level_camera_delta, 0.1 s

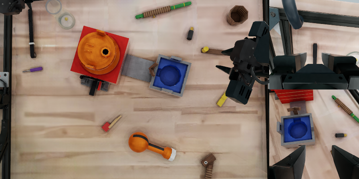R 221 654 100, -57 79 22, 39 3 92, 35. L -361 820 300, 3 97 -24, 99 0 11, 35. Camera 865, -1 100 4, 100 1 0

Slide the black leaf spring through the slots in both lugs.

R500500500500500500499 L500505499499499501501
